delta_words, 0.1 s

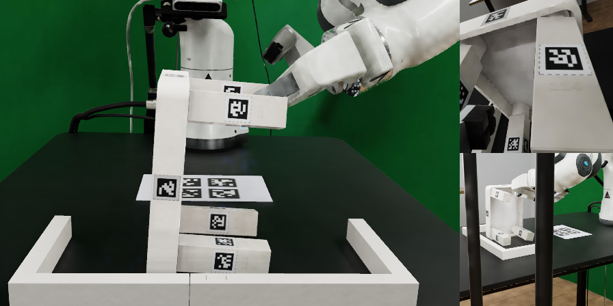R 37 99 654, -88 41 -22, -10 29 95, 67. Camera 276, 1 24 97, 100 -3 0

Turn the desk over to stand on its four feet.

R left 9 up 7 away 5 tipaway 2 ccw 4 tipright 13 open 1
